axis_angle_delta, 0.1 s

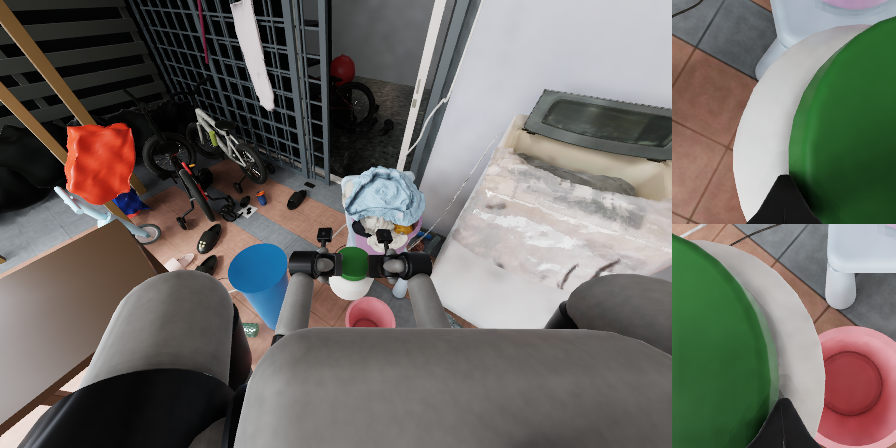R 475 -63 645, 53 24 -82, 14 -97 -19, 0. L 476 71 650, 53 -25 -81, -14 -97 21, 0. Base. Camera 62 59 1281, 69 0 -73, 1 -100 0

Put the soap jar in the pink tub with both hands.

right position: 0.0 0.0 0.0
base: -0.3 -0.9 -1.0
